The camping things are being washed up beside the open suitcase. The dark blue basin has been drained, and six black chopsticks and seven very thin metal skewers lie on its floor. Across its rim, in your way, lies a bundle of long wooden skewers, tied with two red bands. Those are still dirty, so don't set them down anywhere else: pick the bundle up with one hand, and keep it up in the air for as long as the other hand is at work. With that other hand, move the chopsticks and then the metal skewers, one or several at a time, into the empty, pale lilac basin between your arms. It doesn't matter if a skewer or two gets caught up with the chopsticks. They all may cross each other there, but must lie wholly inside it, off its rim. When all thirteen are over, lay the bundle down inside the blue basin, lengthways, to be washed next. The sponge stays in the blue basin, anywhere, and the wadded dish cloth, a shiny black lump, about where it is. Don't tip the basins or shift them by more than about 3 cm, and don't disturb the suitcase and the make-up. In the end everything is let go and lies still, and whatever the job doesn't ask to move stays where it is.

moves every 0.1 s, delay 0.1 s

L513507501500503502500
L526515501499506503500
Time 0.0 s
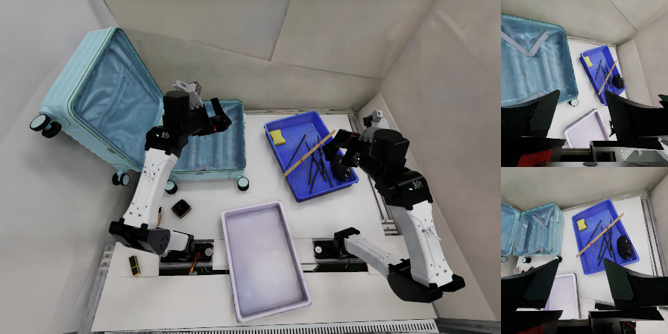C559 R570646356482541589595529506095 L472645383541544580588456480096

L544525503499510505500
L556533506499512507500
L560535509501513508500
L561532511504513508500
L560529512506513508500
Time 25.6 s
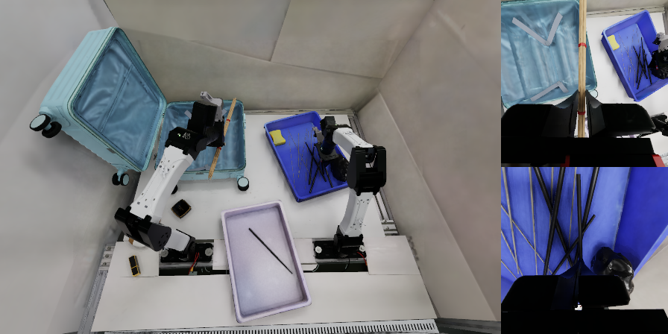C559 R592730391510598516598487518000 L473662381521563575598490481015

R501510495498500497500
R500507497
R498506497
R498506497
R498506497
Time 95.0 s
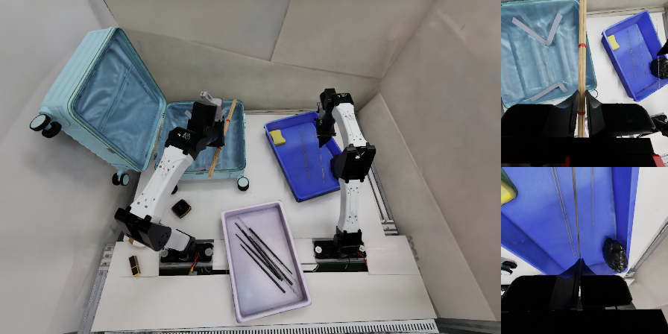C559 R582706403500599511600501494002 L473662381521563575598490481015

R501475497506498498498
R500480498505498499498
R501487501504499499498
R502496502
R502503502
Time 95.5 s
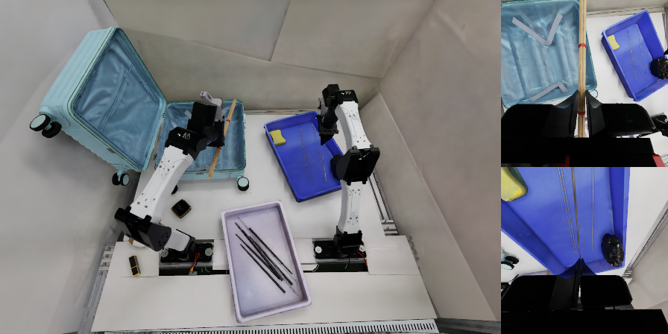C559 R581699402500599516600501497002 L473662381521563575598490481015

R502505502
R501505503
R501505503
R500505503
R500506502
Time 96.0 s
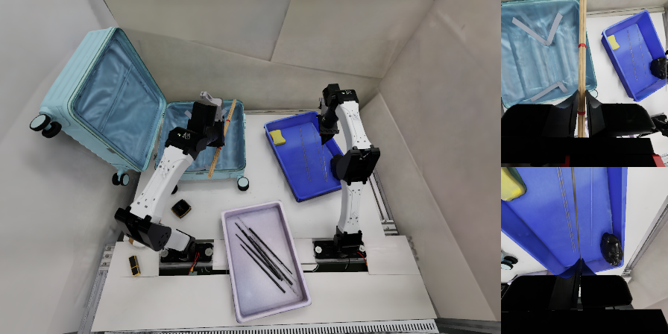C559 R582698402501599516600500497002 L473662381521563575598490481015

R500506502
R500506501
R500505501
R500503501
hold
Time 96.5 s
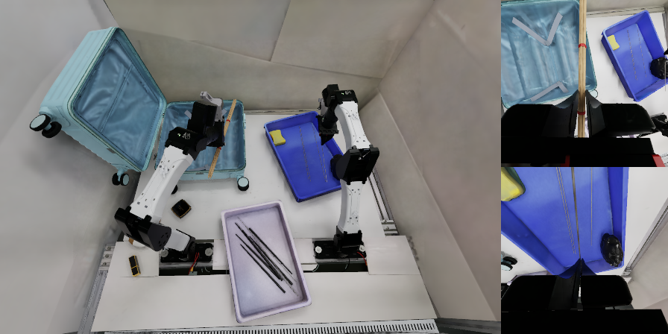C559 R582699402501599515600500497002 L473662381521563575598490481015

hold
R490501490499498500498
R479501478499496500498
R465500462498492500498
R454488454502490501498
R449478453506490502498
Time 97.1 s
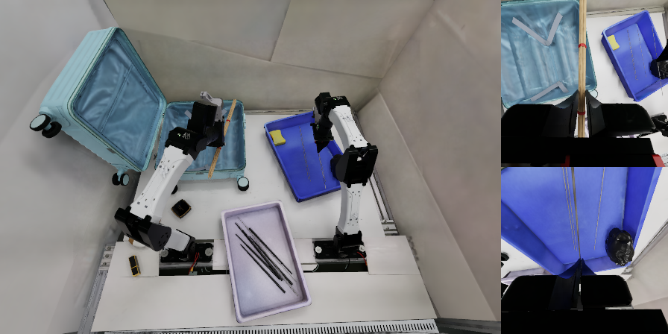C559 R576705394501600507600499503002 L473662381521563575598490481015

R449479453506491502498
R451485452503493502498
R452492451501493501498
R453496449500494501498
R453495447500494500498
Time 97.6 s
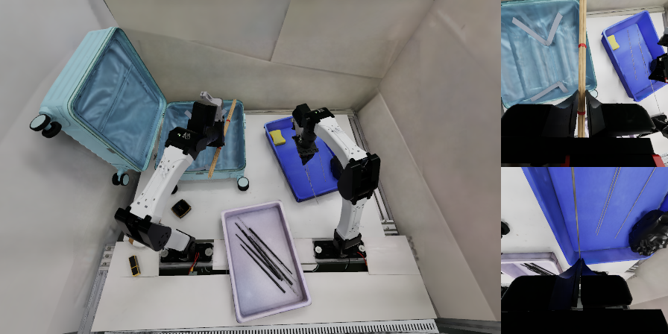C559 R555701374499600508598499521002 L473662381521563575598490481015

R455493446500494501498
R457492445500494501498
R460494442500494501498
R463495440499494500498
R465497438499494500498
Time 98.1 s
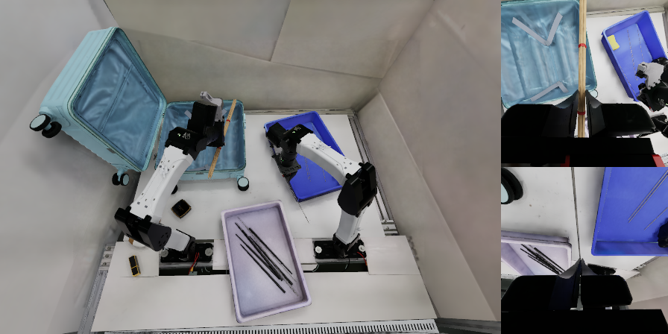C559 R536701353498600506593499536002 L473662381521563575598490481015

R468498438500494500498
R473499436500494500498
R475499435500494500498
R478499435501494501498
R480500434501494501498
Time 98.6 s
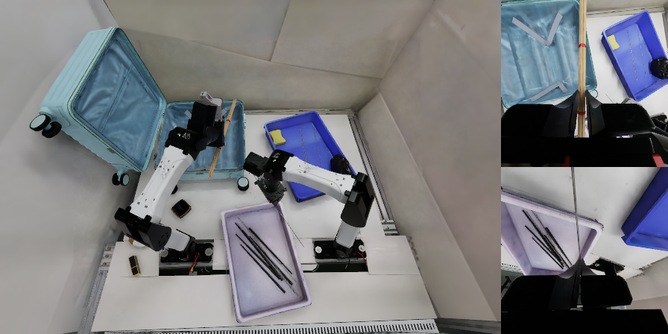C559 R521703328499600504586499552002 L473662381521563575598490481015

R483501434501494501498
R483501434501494501498
R484508437501494501498
R485515440501495501498
R490534456500498500498
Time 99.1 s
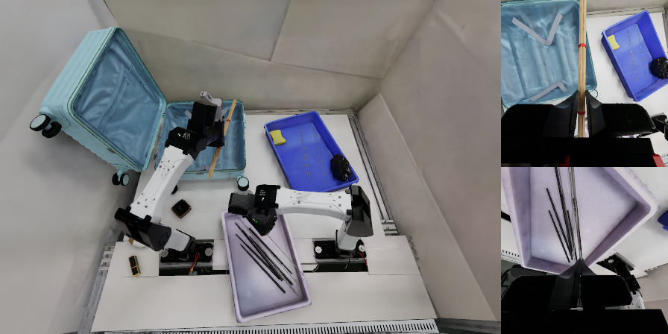C559 R512705301496600504575500566002 L473662381521563575598490481015

R494551471500500499498
R497558488501503498498
R497555497501504500498
R494543501501504502498
R494535501501503503498
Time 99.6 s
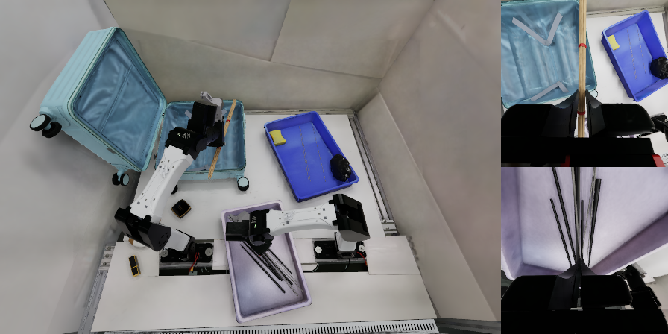C559 R511721291500600504573497569002 L473662381521563575598490481015

R495525501501503503498
R498519501
R501512501501502501520
R502507501501502500520
R504505501501502499517
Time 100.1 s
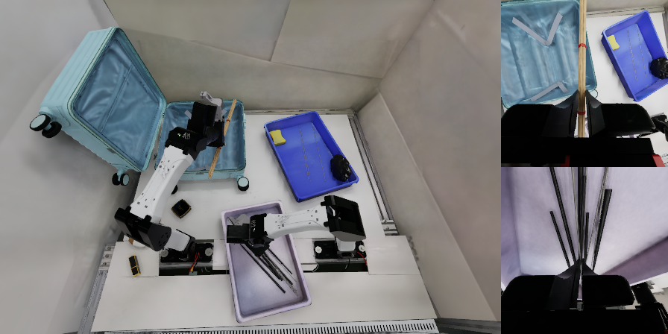C559 R509730291496600504573500568004 L473662381521563575598490481015

R506504500501502498500
R507504500501502497500
R508504500500502497500
R507504500500502497500
R506487502
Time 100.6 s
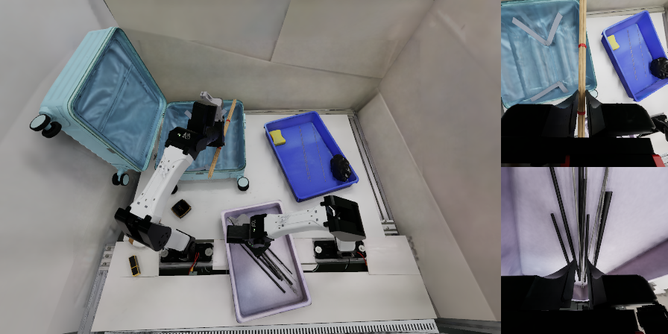C559 R509731291495600505574500567021 L473662381521563575598490481015

R504470503
R506449511
R507430519501502502500
R517430535502505504507
R530437550502507503507
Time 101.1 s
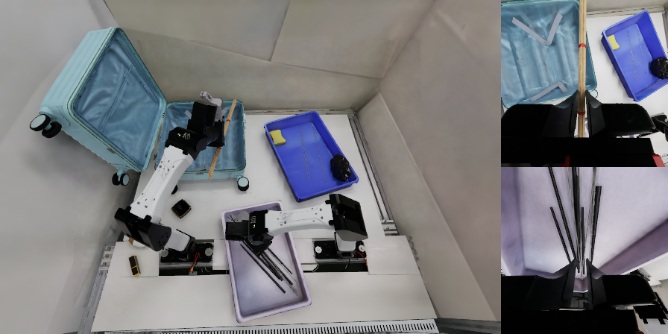C559 R510721293497600505576499566022 L473662381521563575598490481015

R542457560503508501512
R545472564503507500507
R546482563503506501511
R548488561503505500507
R546489561503505501511
